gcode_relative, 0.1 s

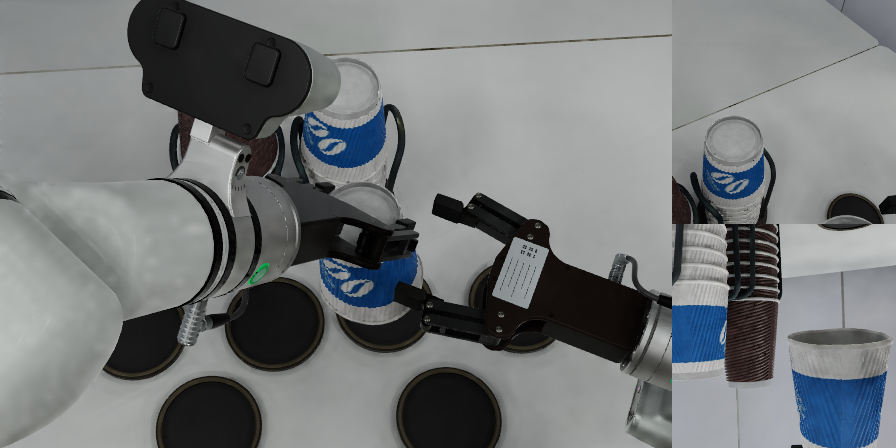R 365 -30 249, 48 88 0, -88 48 0, 64. L 391 18 264, 45 -45 -77, -59 -80 13, 56. Camera 110 57 782, 47 -4 -88, -8 -100 0

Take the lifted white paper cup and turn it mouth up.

T1 G91 G1 X3.0 Y6.2 Z0.1
T2 G91 G1 X0.0 Y0.0 Z0.0 A0.0 B0.0 C0.0 S51.6
